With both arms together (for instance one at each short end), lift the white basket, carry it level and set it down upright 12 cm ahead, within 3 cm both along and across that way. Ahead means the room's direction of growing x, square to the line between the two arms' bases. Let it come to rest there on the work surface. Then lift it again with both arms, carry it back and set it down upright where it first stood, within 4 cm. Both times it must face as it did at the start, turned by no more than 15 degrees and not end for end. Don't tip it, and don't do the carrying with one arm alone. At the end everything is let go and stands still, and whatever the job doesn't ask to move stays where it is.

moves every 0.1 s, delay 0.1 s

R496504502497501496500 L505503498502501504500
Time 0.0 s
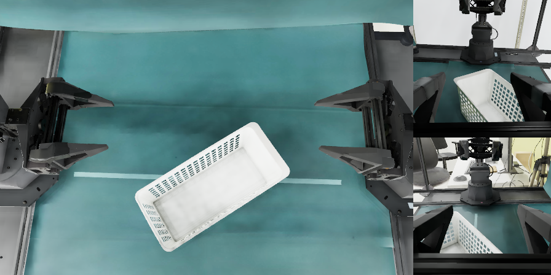C574 R547624292400496504504503600067 L465625295600504497498493400067

R491508505495502492500 L510506496503501508500
R486511508492504488500 L517510493506502513500
R482511510490505486500 L521509490508503516500
R482511511488506484500 L522510489509504517500
R483512512488507484500 L522511488509504518500
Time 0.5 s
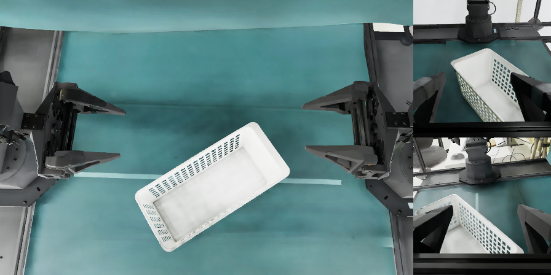C574 R543631293401514506508513599067 L470631292597522495495500400067

R484513511489507484500 L520511487509505517500
R485513510489508484500 L518512487510505517500
R487513509490508484500 L517511485512506517500
R488512509493508484500 L516511485512507516500
R489513507493506484500 L514511485511508516500
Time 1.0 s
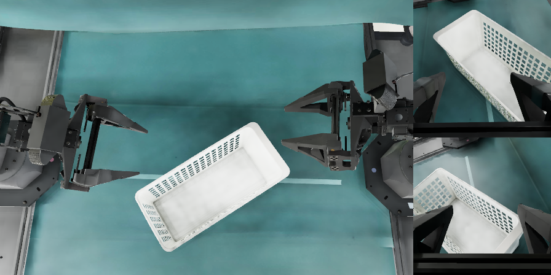C574 R538640297410542510525530592067 L477640286586550491484511402067

R490513505492506484500 L512511486511508516500
R491512504490507484500 L511511485510508516500
R492512504490508484500 L509511483509509516500
R494512504490508484500 L507510483509509516500
R495511503490508485500 L506509483509509515500
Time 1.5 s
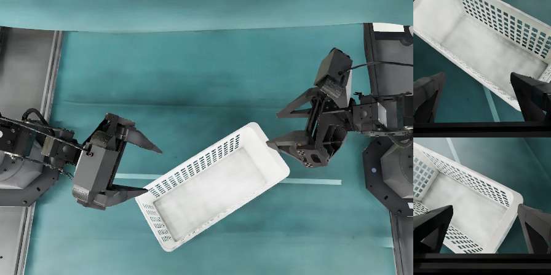C574 R535650298427567510542533584067 L481650279567573492466521408067

R497511503490509485500 L505509482509510515500
R498511502491509484500 L504509482509511515500
R498510502491509484500 L502508482509511515500
R499509501492509484500 L501508482509511515500
R500508501492509485500 L499507482509512515500
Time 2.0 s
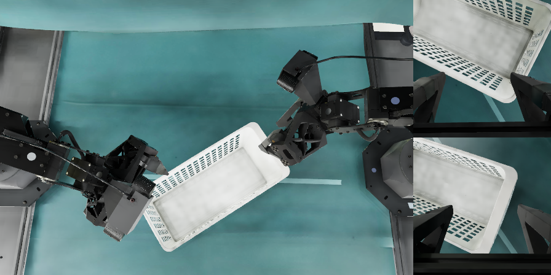C574 R535658297449586506562531572067 L481659271544590496446523419067

R500507500492509485500 L498507482508512515500
R501506500492509485500 L497506482508512515500
R502504499493509485500 L496505483507511514500
R500500500495506490500 L498500488505508509500
R500498500496505492500 L498498490504507507500
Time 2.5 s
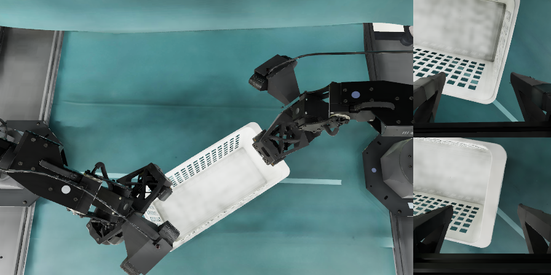C574 R537664296474596500577521560067 L478666264520598503427517434067

R500497501497505494500 L499496491503506506500
R500497501497505494500 L499495491502506506500
R499497501498504495500 L499495492502506505500
R499496502498503496500 L500494494501504503500
R499495501498503496500 L500494494501504503500
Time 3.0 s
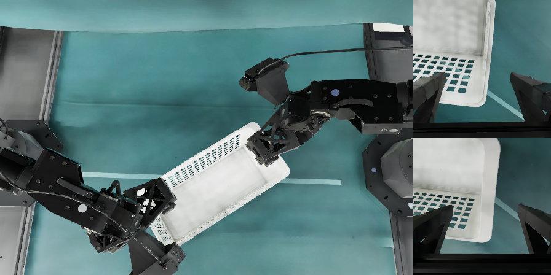C574 R538666295486599496583514554067 L476669261508599508420511441067

R499495501498504496500 L500494493502505504500
R499495501499503496500 L499494493502505503500
R498494502 L500492495
R498493503 L502491497
R498492503 L503491499
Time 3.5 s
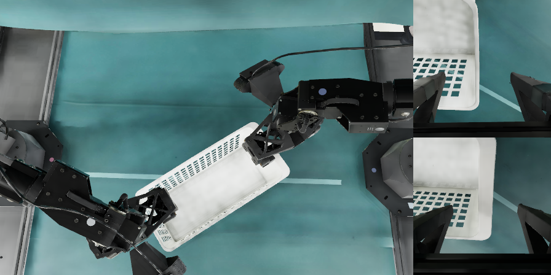C574 R538667294494600494585509551067 L474670259501599512416507446067

R497492503 L503490500
R497492503 L503490499
R498494503 L503490500
R499495502 L503491499
R499495501 L502493500
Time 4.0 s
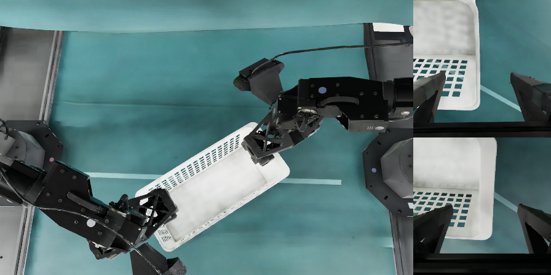C574 R538667295493600494585509551067 L475669259502599511416508447067

R500496500 L501495500
R500497500 L500497500
hold
hold
hold
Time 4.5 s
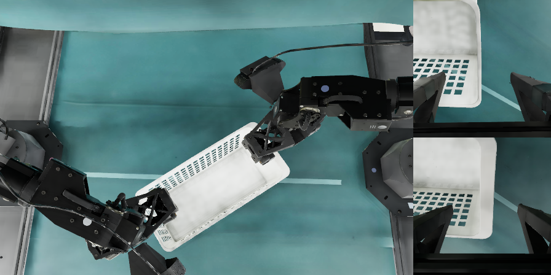C574 R538666295492600494585510551067 L475668258503599511416508447067

hold
R499511500 L500511502
R499520501500501500500 L500520503
R500521501 L498522505
R502525500 L497523506
R503525500 L497524507501499503500
R503525499 L498524507501499503500
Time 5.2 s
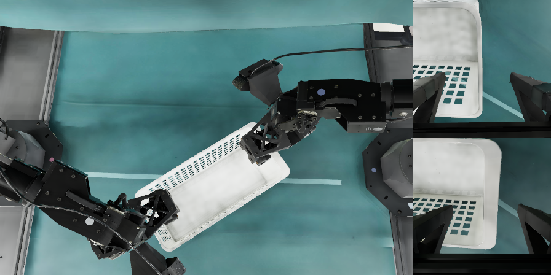C574 R536669295489599495585512551067 L476672258506599509416510447067

R503522499 L497522507501499503500
R504520499 L496520506501500503500
R505518499499500497500 L496517506501500503500
R504517499 L496517506501499503500
R505518499499500497500 L496517505501499503500
